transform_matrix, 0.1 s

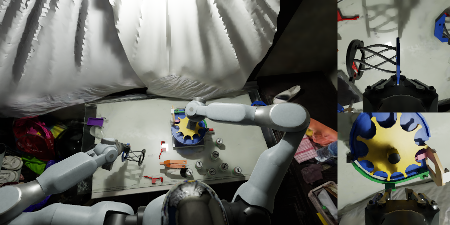R 546 -123 204, 47 -6 -88, 35 93 12, 31. L 383 253 152, 38 -14 -91, 37 93 1, 6. Camera 14 46 1230, 46 -3 -89, -8 -100 0
right matrix: -0.814 0.346 0.467 0.546 0.363 0.930 -0.057 -0.123 -0.454 0.123 -0.883 0.204; gripper: 0.031
left matrix: -0.851 0.365 0.378 0.383 0.336 0.931 -0.143 0.253 -0.404 0.006 -0.915 0.152; gripper: 0.006

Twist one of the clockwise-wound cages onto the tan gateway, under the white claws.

right matrix: -0.828 0.258 0.497 0.544 0.351 0.931 0.103 -0.111 -0.436 0.260 -0.862 0.216; gripper: 0.018
left matrix: -0.778 0.376 0.503 0.387 0.300 0.926 -0.229 0.251 -0.552 -0.027 -0.834 0.176; gripper: 0.000
